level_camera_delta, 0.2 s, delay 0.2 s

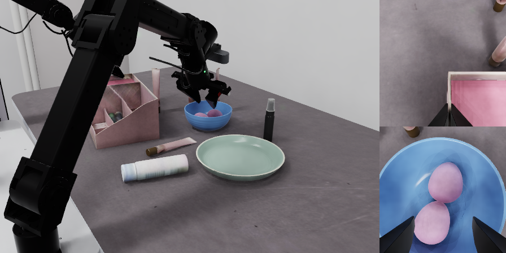R 44 334 919, 24 86 45, 79 10 -61, 50. L -214 304 1086, 59 77 24, 38 0 -92, 2. Camera 415, 0 40 92, 100 0 0

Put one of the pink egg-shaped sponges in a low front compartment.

R507498505502502499501 L500500500500500500498
